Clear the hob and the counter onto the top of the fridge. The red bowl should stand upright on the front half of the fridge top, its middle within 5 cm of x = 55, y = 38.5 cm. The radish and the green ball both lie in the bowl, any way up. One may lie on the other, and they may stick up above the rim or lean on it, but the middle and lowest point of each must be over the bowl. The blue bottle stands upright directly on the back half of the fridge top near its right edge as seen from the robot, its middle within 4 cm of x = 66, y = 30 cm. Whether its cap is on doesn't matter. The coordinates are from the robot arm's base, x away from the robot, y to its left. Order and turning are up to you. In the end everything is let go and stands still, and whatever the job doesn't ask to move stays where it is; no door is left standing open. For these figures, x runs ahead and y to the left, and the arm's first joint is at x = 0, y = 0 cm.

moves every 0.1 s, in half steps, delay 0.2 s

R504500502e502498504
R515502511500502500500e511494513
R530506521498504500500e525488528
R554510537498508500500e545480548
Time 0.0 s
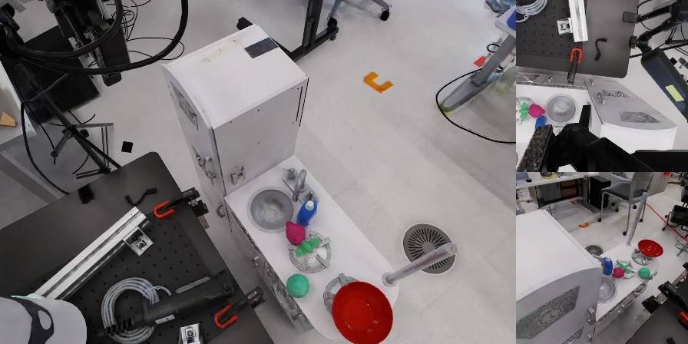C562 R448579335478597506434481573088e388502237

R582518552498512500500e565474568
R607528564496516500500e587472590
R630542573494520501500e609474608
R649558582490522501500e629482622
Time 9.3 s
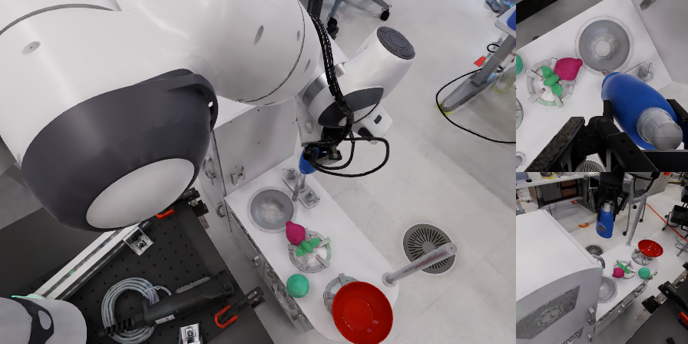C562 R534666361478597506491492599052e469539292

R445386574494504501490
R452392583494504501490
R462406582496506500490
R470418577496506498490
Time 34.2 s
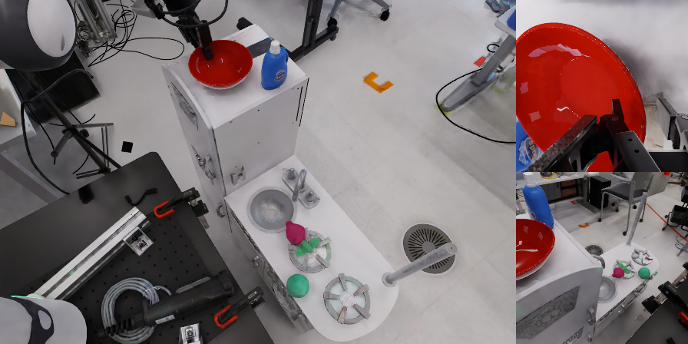C562 R469657423532589469445545570036e424557332

R500492500
R500494500
R500496498
R490474505
R483452514
R481416508500496502500
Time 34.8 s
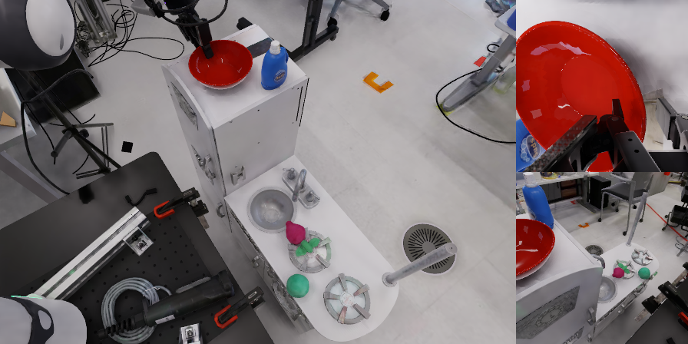C562 R469656423532589469445544571036e424557332

R484390502500492502500
R503400472500484504500
R520418442499478506500
R522454438497482506500
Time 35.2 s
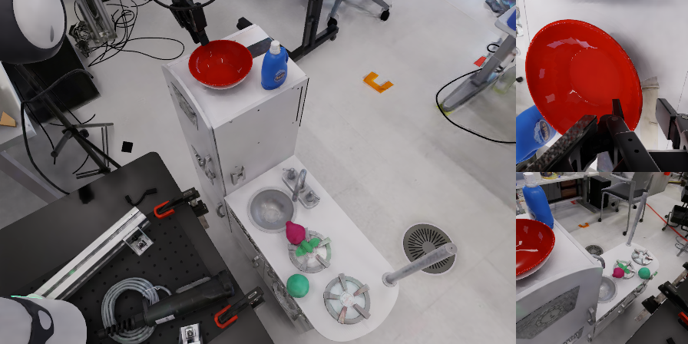C562 R467645425534590471445544571036e423553331

R529474425499478508506
R534484418501474508506
R539486410503470508505
R540488402503466510500
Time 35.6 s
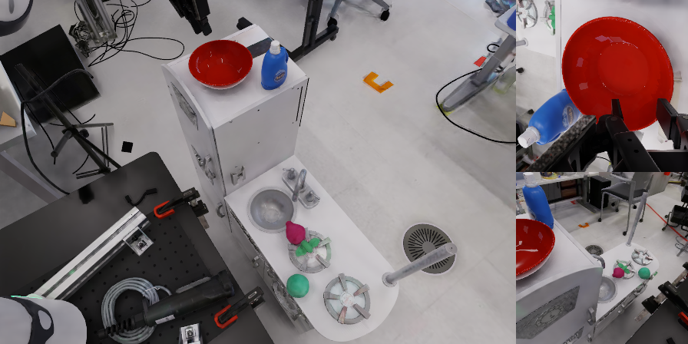C562 R472635418535590474438543566043e424538323

R540490396503464510500
R538494396505464510500
R536506398505462510507
R534514402505462512507
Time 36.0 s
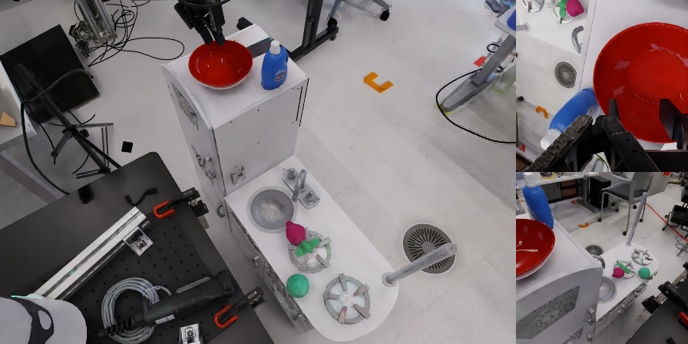C562 R480634408535591478430541558043e426527315

R535520406505460512506
R535528412505462510500
R536534416505462510500
R534538422505462508500
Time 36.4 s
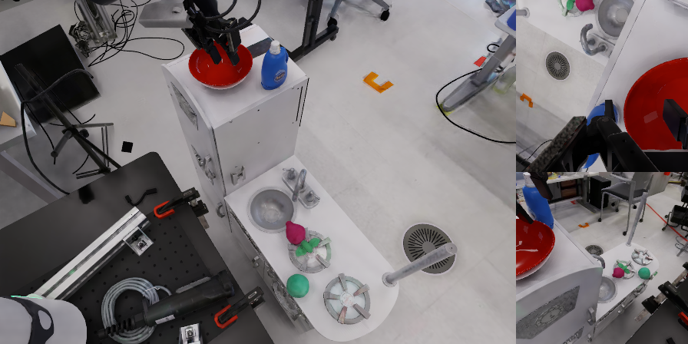C562 R488637392534593486419537545050e429517304

R535542428505462508507
R537546432505462508507
R538548436505464508505
R540552440505466508500
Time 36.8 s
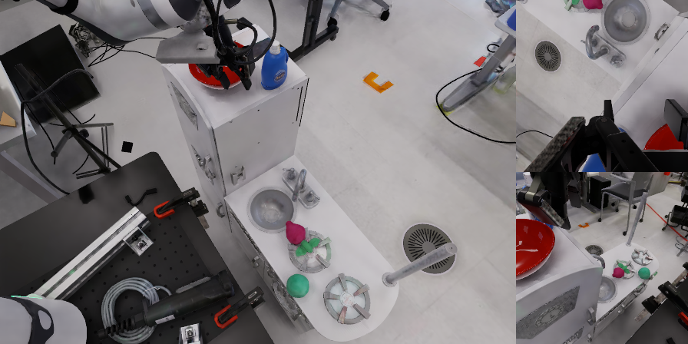C562 R493644382532594492412533533054e432514299

R541554444505466506500
R541556450505466506500
R542564454505466506507
R542572458503466506507
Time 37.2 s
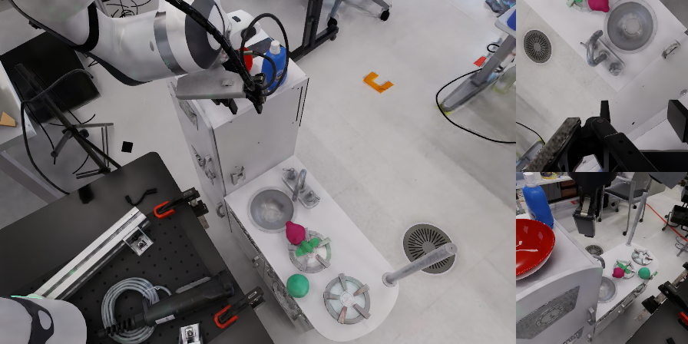C562 R498652371529596497407529520057e436514296

R544576459503468506505
R545580463503468506500
R545582465505468506500
R545582467505470506500
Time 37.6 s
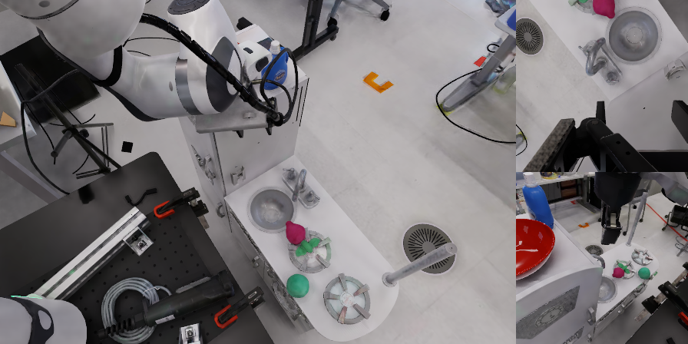C562 R503663361526597501404526505064e443517295

R545584469505470506506
R543586472503470506506
R544586476503470506505
R544588482504470504500
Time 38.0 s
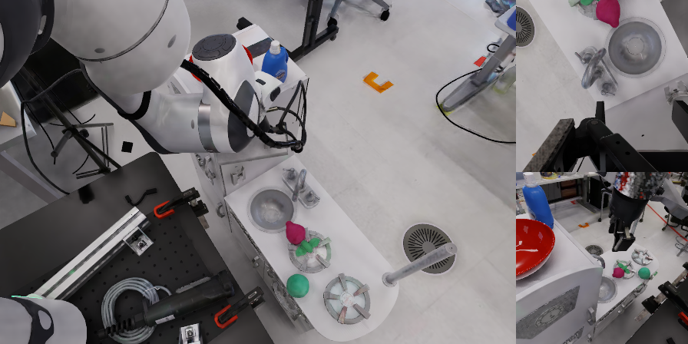C562 R508675353522597504403523493070e451523296

R549590485504472504500
R549594487504472504500
R551596487504472504506
R551598489505472506506
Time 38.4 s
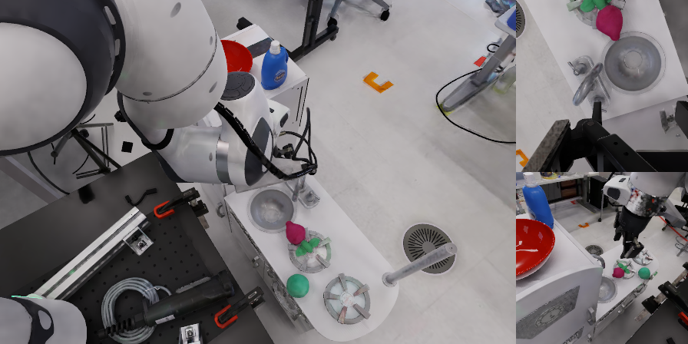C562 R511685347519598505404520482070e459530296

R549598491507472505500
R551598491506474503500
R551600491506476503500
R549600491506478501500
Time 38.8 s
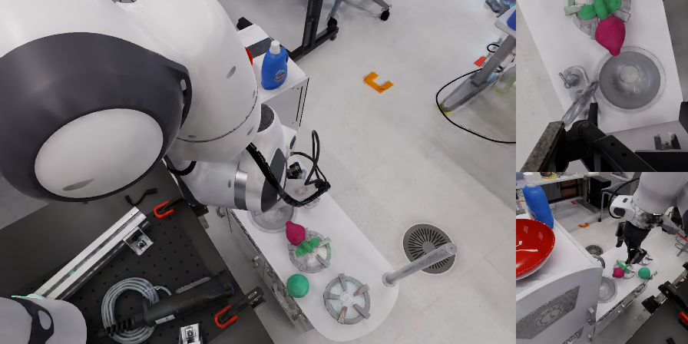C562 R515697340515599506406516471076e468539295

R550602493506480501500
R552602493508482501500
R550600495508484501500
R543576504508488501500
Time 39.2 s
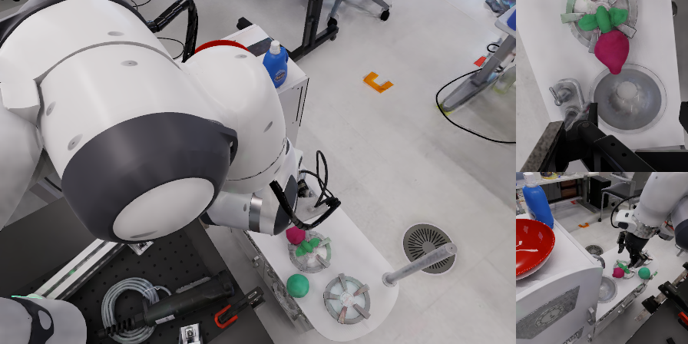C562 R520712334513599506409514461076e476552292

R541568506508492499500
R537560508508494499500
R537554508508494497500
R533550509508494499500
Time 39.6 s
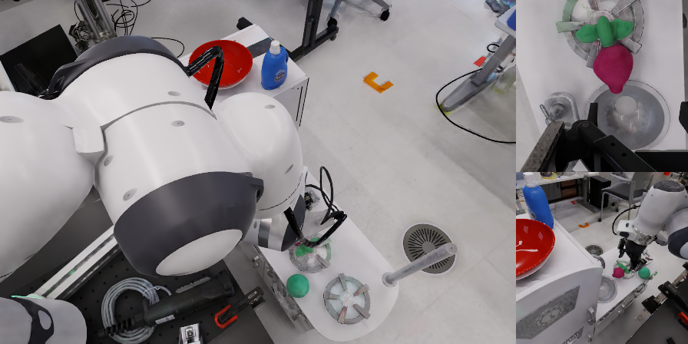C562 R523720331511599506410513459076e480560289

R531546509508494499500
R529540509508494499500
R527536509508496499500
R525532510508496497500
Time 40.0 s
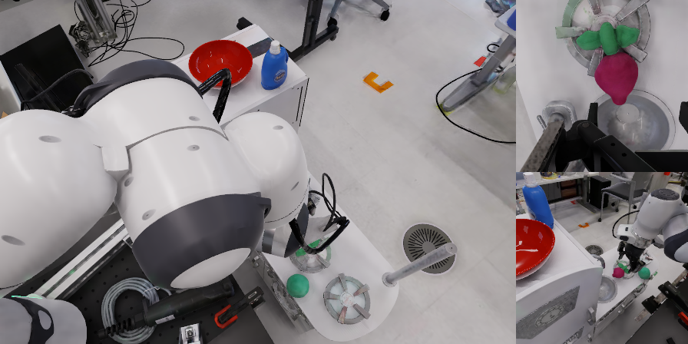C562 R525726330511599507411513457076e482566288

R523530510508496497500
R521530510506496497500
R521526510506496497500
R521522510506496497500
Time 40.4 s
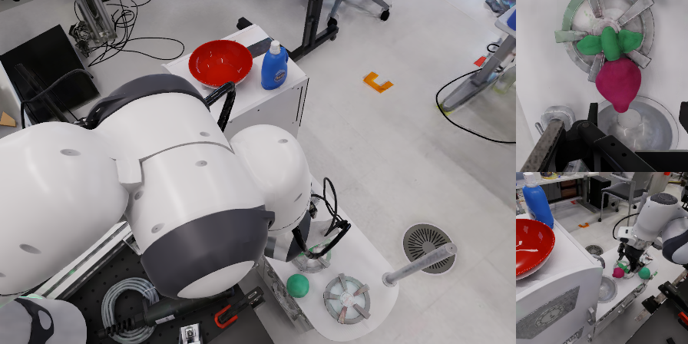C562 R526729329511599507411513457076e483569287

R521516510506498497500
R519514508506498497500
R519512508506498499500
R517512508506498499500
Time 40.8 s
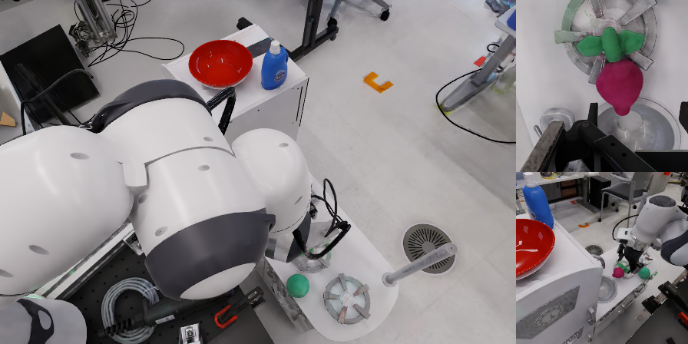C562 R527731329511599507411513457076e484571286

R513510509506498499500
R509508507
R503506508
R499502506
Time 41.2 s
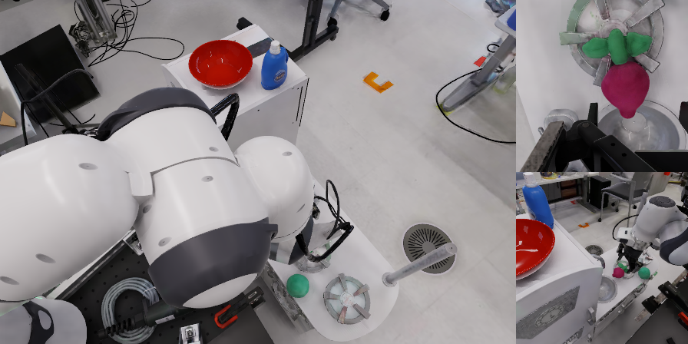C562 R529732329511599509411514456076e484573285

R498498504
R498496502
R498496500
R498496498
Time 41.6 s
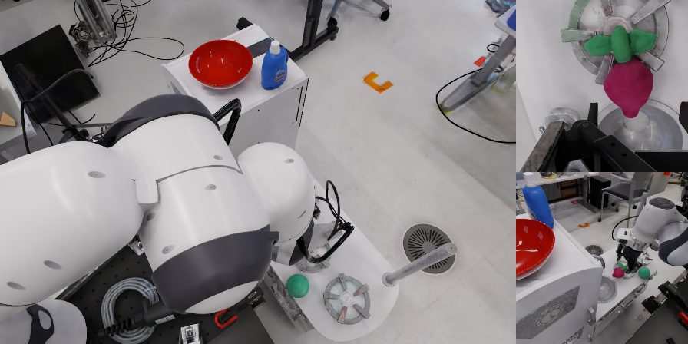C562 R529732331511599510411515456076e485574284

R500496496
R498496496
R498496496
R498496496
R498496496
R498496496
R502526498
R504550500500500498500
R508566501
R512576503
R515574509
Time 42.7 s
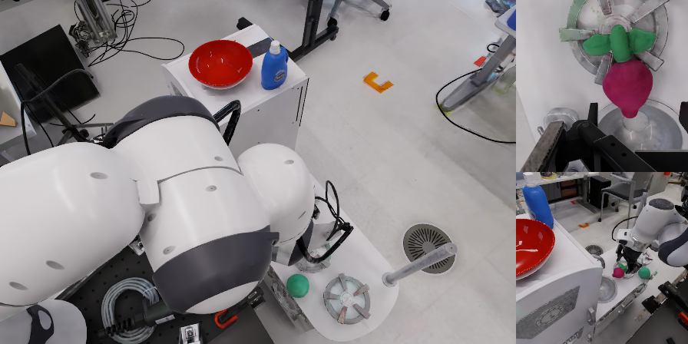C562 R528734330511599510411514456076e485576285

R517566510
R517558510
R517548510
R515542511
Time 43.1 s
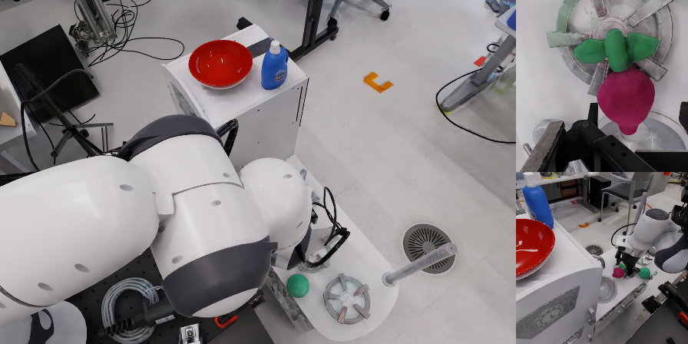C562 R529742330511599510411514456076e485583285

R513538511
R511532509
R509532509
R507532509
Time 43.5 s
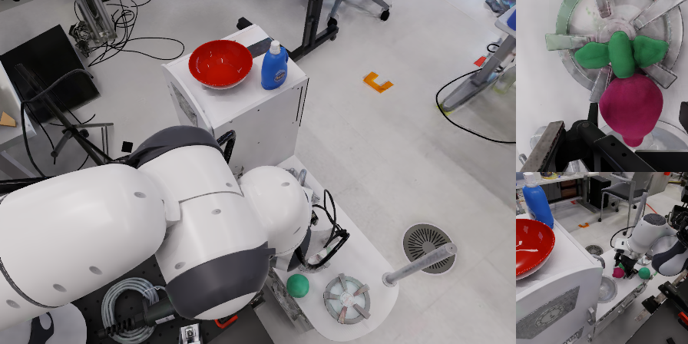C562 R530746330512599510412515456076e485588284

R507528509
R505524508
R505520508
R503518506
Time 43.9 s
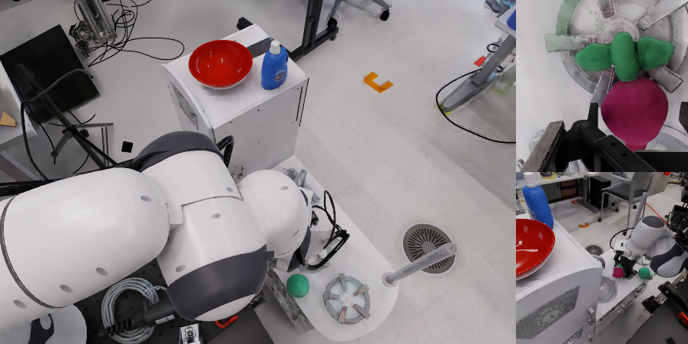C562 R531748331513599511412516456076e484590284

R503516506
R503516506500502500460
R500514504500502500460
R500512502498502500460
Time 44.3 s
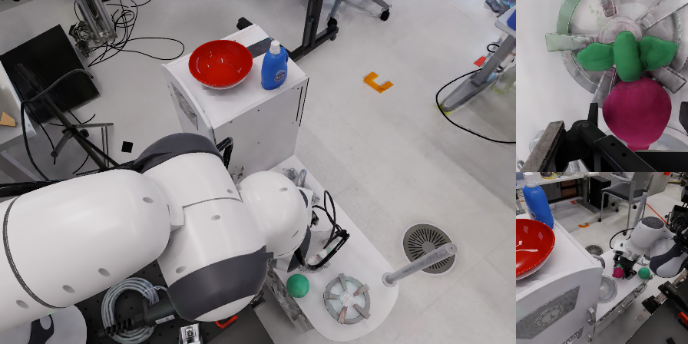C562 R531749331513599511412516456073e484592284

R500508500498502500460
R500504500498500500460
R500502500498500500460
R498500500500500500460
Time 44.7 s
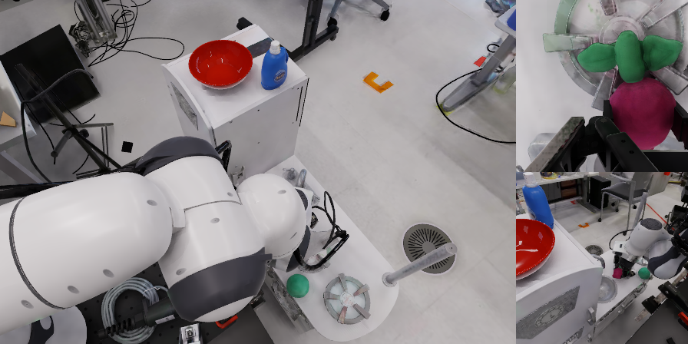C562 R531750332513599511412516456052e484593284

R498500498
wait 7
R496476496
R496450496
R488404503498500498490
R483362510494502499490
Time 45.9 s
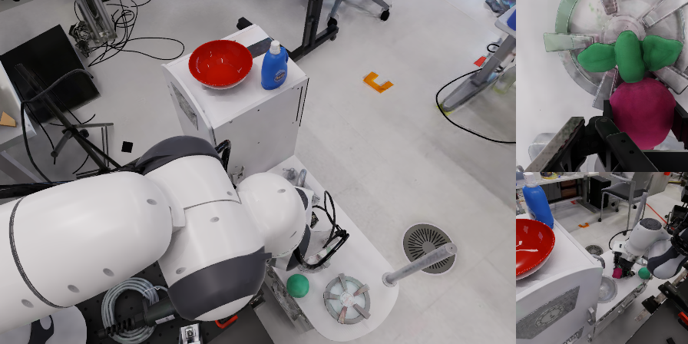C562 R531750332513599511412516456052e484592285

R477328526489504495490
R476352520490506497490
R466346523485508495490
R458346524483510494490
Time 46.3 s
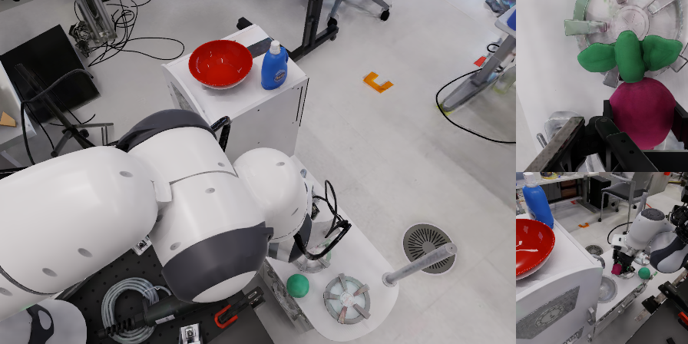C562 R531735337515598510412518455052e482579290

R453336529479512494490
R451324537479514492490
R460360522483512494490
R462358520483512492490
